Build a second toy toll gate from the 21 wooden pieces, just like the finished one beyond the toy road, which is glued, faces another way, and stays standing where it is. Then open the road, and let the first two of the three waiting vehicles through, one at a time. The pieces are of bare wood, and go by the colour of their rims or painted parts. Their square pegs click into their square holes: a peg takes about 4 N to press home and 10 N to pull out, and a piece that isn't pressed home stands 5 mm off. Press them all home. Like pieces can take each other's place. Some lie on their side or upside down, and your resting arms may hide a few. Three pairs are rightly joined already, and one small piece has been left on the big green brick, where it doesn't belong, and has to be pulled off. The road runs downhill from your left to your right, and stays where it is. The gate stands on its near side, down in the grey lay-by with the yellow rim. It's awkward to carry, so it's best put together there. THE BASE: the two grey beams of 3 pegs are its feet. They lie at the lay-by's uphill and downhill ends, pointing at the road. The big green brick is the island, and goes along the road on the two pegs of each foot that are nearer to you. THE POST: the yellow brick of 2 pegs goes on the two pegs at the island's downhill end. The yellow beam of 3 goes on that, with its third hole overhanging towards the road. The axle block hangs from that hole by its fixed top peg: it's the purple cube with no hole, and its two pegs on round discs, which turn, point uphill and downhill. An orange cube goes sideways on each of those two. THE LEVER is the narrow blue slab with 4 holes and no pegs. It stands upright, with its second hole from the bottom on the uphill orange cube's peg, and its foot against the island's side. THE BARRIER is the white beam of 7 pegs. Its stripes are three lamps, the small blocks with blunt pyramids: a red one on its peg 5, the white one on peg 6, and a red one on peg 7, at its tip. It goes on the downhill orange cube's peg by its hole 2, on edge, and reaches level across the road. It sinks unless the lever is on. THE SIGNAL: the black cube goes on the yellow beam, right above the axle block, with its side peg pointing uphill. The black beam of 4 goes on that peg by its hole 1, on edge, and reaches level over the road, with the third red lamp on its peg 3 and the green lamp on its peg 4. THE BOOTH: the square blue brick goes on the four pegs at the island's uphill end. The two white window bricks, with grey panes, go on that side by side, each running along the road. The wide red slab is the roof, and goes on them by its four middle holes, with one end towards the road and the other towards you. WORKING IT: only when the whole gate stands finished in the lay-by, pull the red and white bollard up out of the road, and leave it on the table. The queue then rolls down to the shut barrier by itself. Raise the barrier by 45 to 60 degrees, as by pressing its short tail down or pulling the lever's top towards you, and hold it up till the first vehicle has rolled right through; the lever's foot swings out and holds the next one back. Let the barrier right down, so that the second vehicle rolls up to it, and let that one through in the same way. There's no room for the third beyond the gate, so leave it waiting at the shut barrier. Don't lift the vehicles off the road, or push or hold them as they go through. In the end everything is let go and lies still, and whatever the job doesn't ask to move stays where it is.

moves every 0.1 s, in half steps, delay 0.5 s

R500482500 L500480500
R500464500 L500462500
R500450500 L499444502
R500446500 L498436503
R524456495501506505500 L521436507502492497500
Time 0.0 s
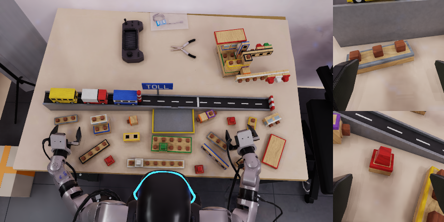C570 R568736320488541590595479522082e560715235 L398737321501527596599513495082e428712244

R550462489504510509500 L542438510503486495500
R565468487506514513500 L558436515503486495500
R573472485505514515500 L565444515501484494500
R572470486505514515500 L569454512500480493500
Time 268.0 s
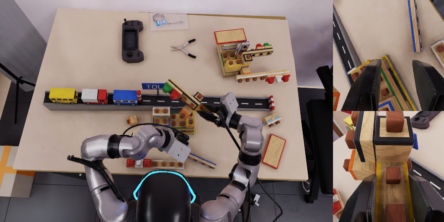C570 R525693324417532546555535576031e560698268 L513704293559581502451537421033e445679286

L508560509483492509500
L506550510489494507500
L504544509492496507500
L505536507492498507500
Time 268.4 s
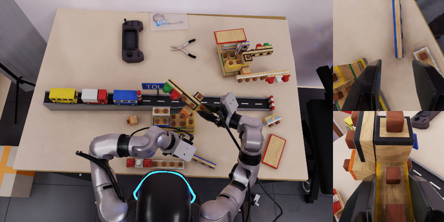C570 R525693324417532546555535576031e560698268 L515715290552585490454518413033e450683287

L504530505494498506500
L502526504495498504500
L502524501495500504500
L503524502
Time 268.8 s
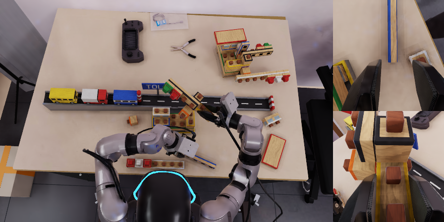C570 R525693324417532546555535576031e560698268 L516724292549586484458507410033e453687287

L503524502495500504500
L502520501
L500514500
L500510500
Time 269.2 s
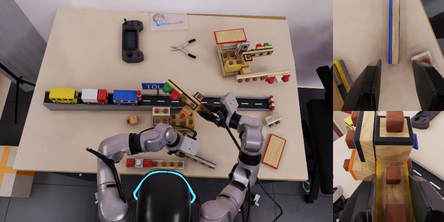C570 R525693324417532546555535576031e560698268 L517728292548586481459503409033e455689287

L501506498
L501506498
L501506498
L501506498
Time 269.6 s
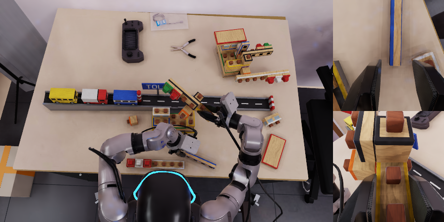C570 R525693324417532546555535576031e560698268 L517731293547586479460500409033e456690287

L499504497
hold
hold
hold
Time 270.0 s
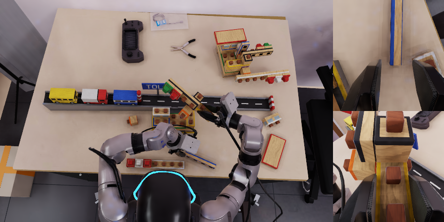C570 R525693324417532546555535576031e560698268 L517731293546586479459500409033e456690287

hold
L505520499
L509536496
L510540499
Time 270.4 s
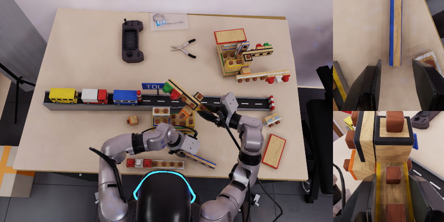C570 R525693324417532546555535576031e560698268 L517731293546586479459500409033e456691287

L508530502
L508524502
L506522501
L506520501
L506518501
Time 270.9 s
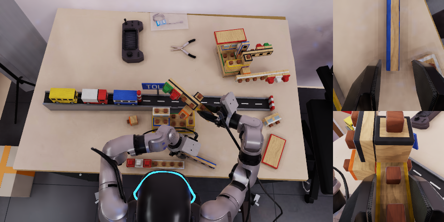C570 R525693324417532546555535576031e560698268 L518736291546586478458499409033e457693286

L504514500
L504514500
L504516500
L503512502
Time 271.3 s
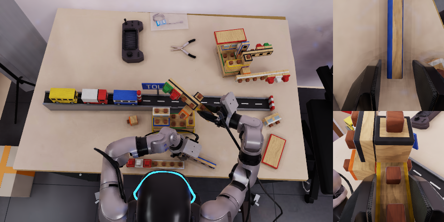C570 R525693324417532546555535576031e560698268 L519740291546586479459499409033e458695286

L502506501
hold
L502500501500500500467
L502500501500500500467
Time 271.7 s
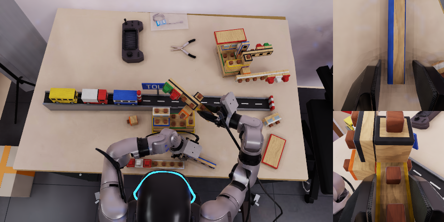C570 R525693324417532546555535576031e560698268 L520743291546586479459499409033e459697285

L502500501500500500481
L501500498500500500485
L500500500500500500485
L500500500500500500485
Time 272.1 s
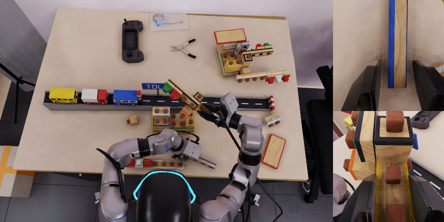C570 R525693324417532546555535576031e560698268 L520743291546586479459500409019e459697285

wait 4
L496470495504498498490
L491442492510498494490
L493440492508498493490
L492434493512498491490
L487426499516496488490
L484418500520496486490
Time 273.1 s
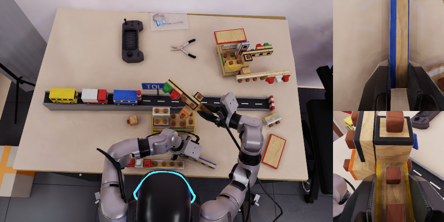C570 R525693324417532546555535576031e560698268 L520743291545587480459500409016e458696285

L483416502522496482490
L480414507526494483490
L481426510523494483490
L480428514526494483490
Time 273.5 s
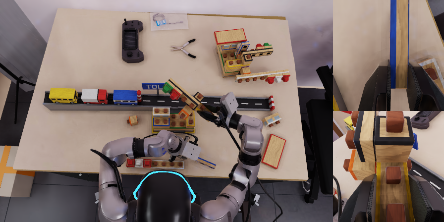C570 R525693324417532546555535576031e560698268 L517732290549586487461509408016e454693286

L475426523530492480490
L480444519525494484490
R483506525 L481448521523494483490
R465510549 L479450529525494484490
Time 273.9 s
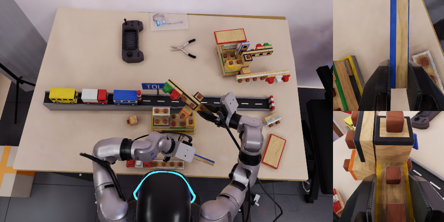C570 R525693324417532546555535576031e560698268 L514719291557582500465524410016e448689286

R466512552 L479454529522494485490
R457516531494512506490 L478448534529494482490
R444512514492522514490 L474440541534492478490
R442502504493528521490e439550506 L468430548539490476490
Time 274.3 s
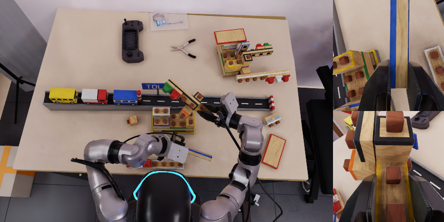C570 R525693324417531546555535576031e558698269 L510709293564576513470540413016e442686284

R463496504492532523490e437544501 L470426548540490475490
R472496500491532525490 L468426548540490475490
R473494498491532525490 L466426547542492476490
R481498501489534524490 L466424547541490477490
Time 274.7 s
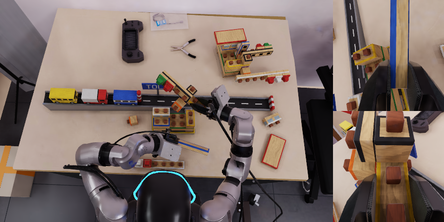C570 R515696331418529549557540572031e551700273 L506701299569567527478555420016e436685281

R479496497491530525490 L464422551541490477490
R473492494494526527490 L462422550541488477490
R476490493494528527490 L459424551541488477490
R480492495493530524490 L458428552541488477490
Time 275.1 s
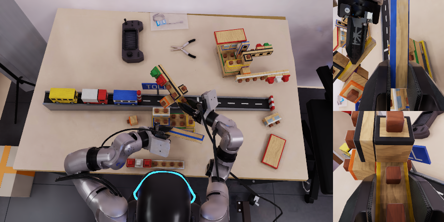C570 R509696332426521564563554556031e539708273 L501691306576549542490573433016e429686275

R485490494497518514490 L469452538530492485490
R493492496501508503490 L481474521516494493490
R492492498e506504497 L491490508505496499490
R480490495505494499490e506504497 L492496507
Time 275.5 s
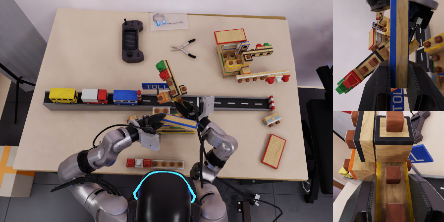C570 R506697332437514576562568539031e527712270 L495679314579527555504587450016e425688270

R474488492504490500490 L492496507
R474490492504492500490 L494496506
R484494496504494498490 L494496506
R492496498 L495498504
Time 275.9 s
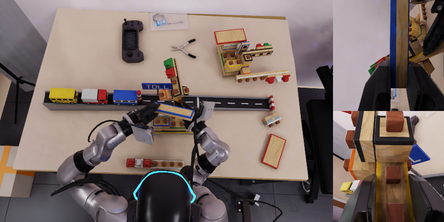C570 R507697332446513583562573529031e520713268 L493673318579516559511591461016e424689269

hold
hold
hold
hold
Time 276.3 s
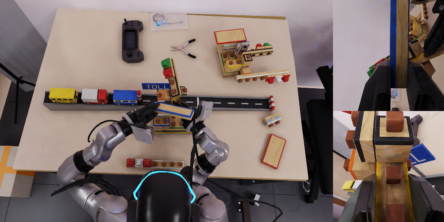C570 R505696331443512581561573532031e520713268 L492673318578515560512591461016e424689269

hold
hold
hold
hold
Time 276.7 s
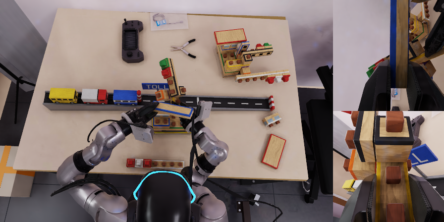C570 R504695331443511581561572533031e519713268 L492673318578515561512591461016e425690268

hold
R505482499495512501490 L495498518510494487490
R509464496489526503490 L488496537517486475490
R513446494488532505490 L484496548519482467490
R520448493486536504490 L483496550522482466490
R521452491485536503490 L483498550522482466490
R521454491484538504490e478476506 L487500548522482466490
R516472496490526501490e501496503 L492500530514488480490
R506486497496512500490 L494504527513490482490
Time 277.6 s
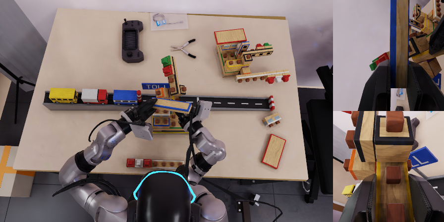C570 R504690331452515587563575522031e514709270 L490672324574501567526592470016e426694268

R498494499 L493502524511490481490
L494502527512490479490
Re520512502 L498502515507494488490
Re522514501 L506508510506498490490
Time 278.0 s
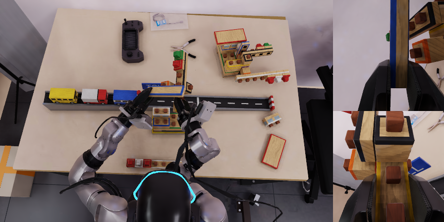C570 R508682330470522593563578502031e508703271 L487671333564479574546587485016e430701269

R496498500 L510506506508498491490
R491496499 L512508507508498491490
L512508507507498492490
L514508508505500491490
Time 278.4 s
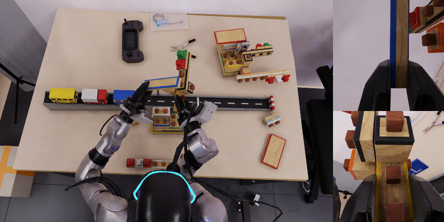C570 R508682330472523593563578500031e509704271 L485671337556468577556583494016e433704270

R502502501 L515506506505500491490
R502504501e514510499 L513504501504502493490
R502504501e514510499 L512500495
L511498493
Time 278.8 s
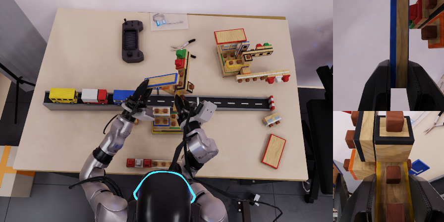C570 R508681329471522593563577501031e511706271 L485673340551463577560580499016e436706270

R497496498 L511496493
L511498493
L511498493
L508496493
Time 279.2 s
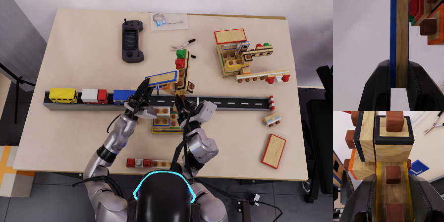C570 R508682330473523593564577500031e512706271 L485674341548459578563578501016e438707271

L507496495
L505498496
hold
hold
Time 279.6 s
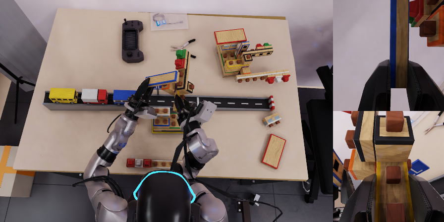C570 R508682330471522593563577501031e512707271 L486674341549459577563577501016e438707271

hold
hold
L503504502
L508508507
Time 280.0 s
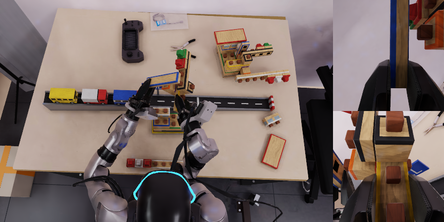C570 R508681330472522593563577501031e513707271 L487674340550458576563577501016e438707271

L506508506
L503510506
L505510503
L502508504
L501504503
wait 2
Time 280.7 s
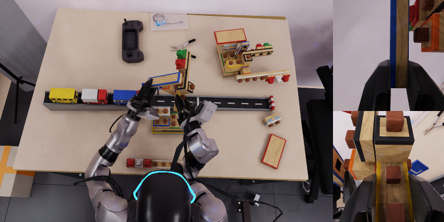C570 R508682330472522593563577501031e513707271 L488675341550458576564577500016e439708271

L499504502499498502490
hold
L502506501
L504506500
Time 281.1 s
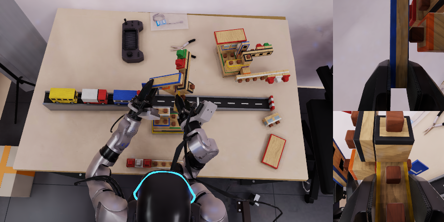C570 R508682330472522593563577501031e513707271 L488676341550458576564577500016e439708271

L507508500
L508512498
L511512497
L510514499
L505510499
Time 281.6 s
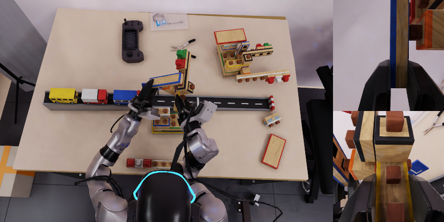C570 R508682330472522593563577501031e513707271 L489676341550459576563577501016e440708271

L503508499
L503506499
L503506499
L503506499
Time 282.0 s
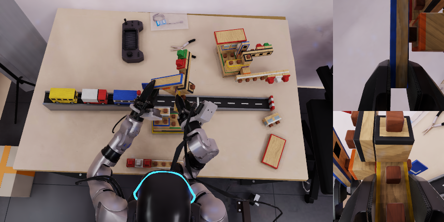C570 R508682330472523593563577500031e513707271 L490677341549459577564577501016e440709271

L503506499
L501506498
L503506499
L503504499
L503504499
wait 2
R492492498503496502490 L505510499498502503490
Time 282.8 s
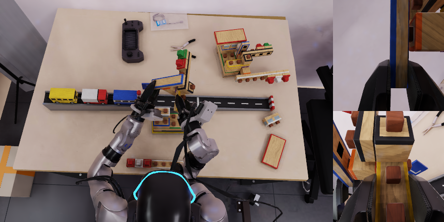C570 R508682330472523593564577500031e513707271 L490678341549458577564577501016e441709271

R488486497506494501490 L510516499495502504490
R486482497508492502490 L512518500494504506490
R484482496508492502490 L510518499495504504490
R481478494510492503490 L510520499495504504490
R479474493511490504490 L512524500493504505490
R474470492511488504490 L514528499492506507490
R474470492513488505490 L516528500492506507490
R474468492513488505490e505498503 L513528501492506507490
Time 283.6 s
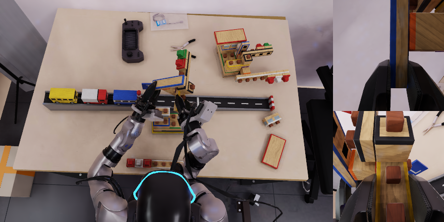C570 R508682330472523593564577501031e513707271 L491679341549459577563578501016e441709271

R474468492513488505490e505498503 L513526501492504507490
R474466492513488505490 L514524499492504507490
R474468492513488505490 L513526501492504507490
R474468492513488505490 L514526499492506507490
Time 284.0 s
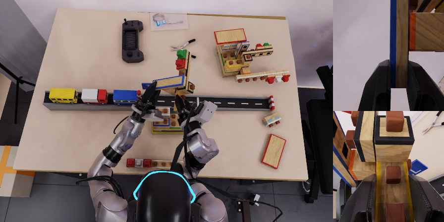C570 R508682330472523593564577500031e513707271 L491679341550459577563577501016e441709271

R474468492514488503490 L514526499492506507490
R474468492514488503490 L513526501492506507490
R474468492513488505490 L513524501492504507490
R481474494511490504490 L507514500495502504490
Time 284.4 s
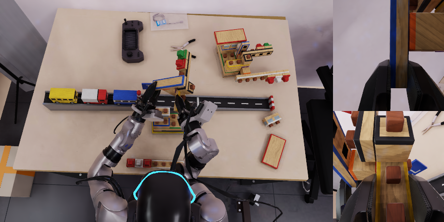C570 R508682330472523593564577500031e514707271 L491679341549459577563577501016e441709271

R484480496508492502490 L503504499499500502490
R486486497505494503490 L498498499503500499490
R490490497503496502490 L496494500503500499490
R494494499 L497498501503500499529
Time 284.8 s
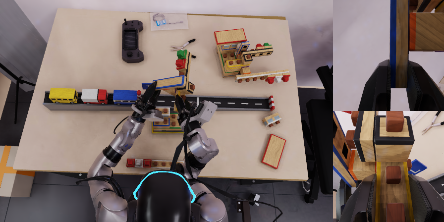C570 R508682330472524593564577500031e514707271 L491679341550459576563577501016e441709271

R496498500500498500490 L500498500500500500529
R502504501498502499490 L499500502500500500522
R512514503492506498490 L494496503501498498505
R514516503492508498490e512508500 L494494503
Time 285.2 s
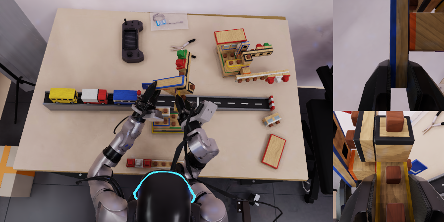C570 R508682330472523593563577500031e514707272 L491679341549458576564577501016e441709271

R512514503494506499490e512508500 L494494503
R508510502 L492494502
R504504500 L495494501
R506506501 L495494501
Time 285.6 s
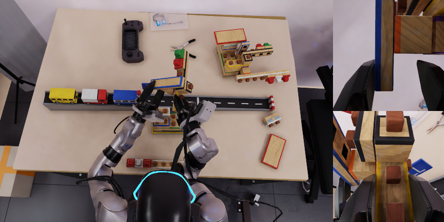C570 R507681329470522593563578502031e514707271 L492679340551459575563578500043e441709271

R506506501 L497496501
R506506501
R506506501
R504504500
